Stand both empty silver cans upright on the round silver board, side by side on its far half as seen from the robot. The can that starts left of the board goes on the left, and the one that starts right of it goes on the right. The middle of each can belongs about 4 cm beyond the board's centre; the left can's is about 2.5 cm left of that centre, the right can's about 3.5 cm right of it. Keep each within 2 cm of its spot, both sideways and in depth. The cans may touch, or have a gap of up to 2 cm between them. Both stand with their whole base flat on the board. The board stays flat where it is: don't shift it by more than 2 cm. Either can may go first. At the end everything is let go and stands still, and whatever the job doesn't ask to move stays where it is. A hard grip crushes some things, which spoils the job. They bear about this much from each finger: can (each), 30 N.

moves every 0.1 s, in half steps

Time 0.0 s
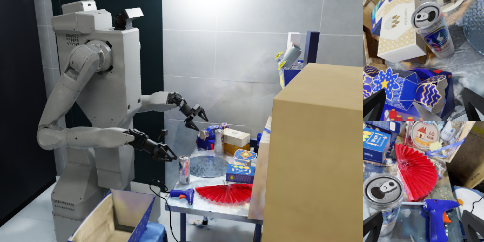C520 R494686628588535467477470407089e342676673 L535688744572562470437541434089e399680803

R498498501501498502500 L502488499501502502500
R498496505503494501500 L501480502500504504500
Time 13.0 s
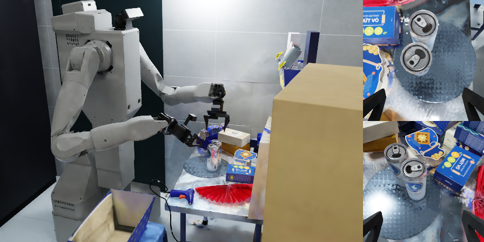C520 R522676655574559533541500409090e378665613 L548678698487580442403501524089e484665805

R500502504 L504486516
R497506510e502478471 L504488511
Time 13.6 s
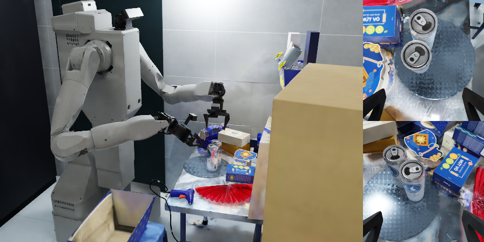C520 R522676655574559533541500409090e379663610 L548677699487581443403501523089e485664807

R496506508 L503498503
hold
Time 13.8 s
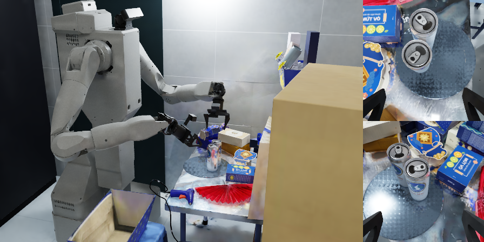C520 R522676657573559534542501409090e379663610 L548676699487581443403501523089e485664807

hold
hold
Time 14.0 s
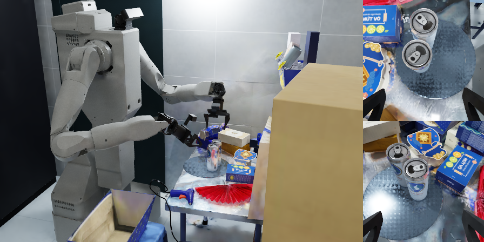C520 R522676656573559534541501409090e379663609 L548676699488581443403501523089e485664807

hold
hold
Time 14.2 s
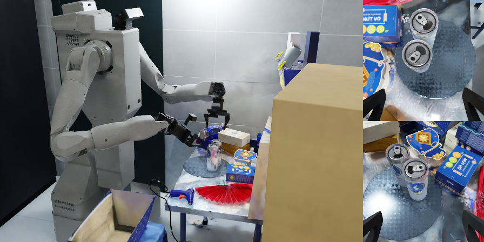C520 R522676656574559534541501409090e379663609 L548676699488581443403501523089e485664807

hold
hold
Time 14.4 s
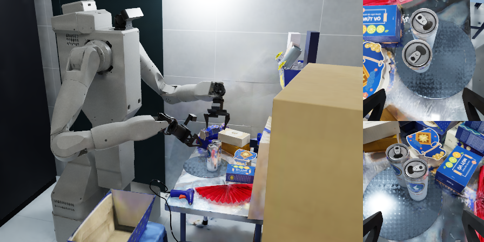C520 R522676656574559534541501409090e379663609 L548676699488581443403501523089e485664807

hold
hold
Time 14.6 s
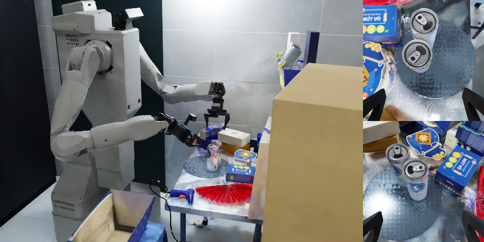C520 R522676656574559534541501409090e379663609 L548676699488581443403501523089e485664807

hold
hold
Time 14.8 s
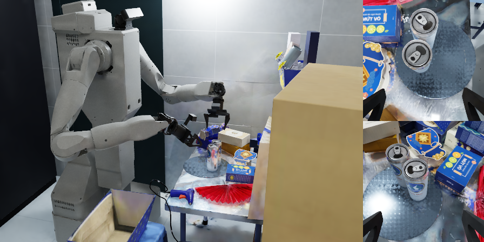C520 R522676656574559534541501409090e379663609 L548676699488581443403501523089e485664807

hold
hold
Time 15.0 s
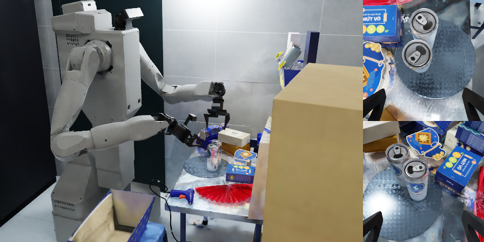C520 R522676656574559534541501409090e379663609 L548676699488581443403501523089e485664807

done
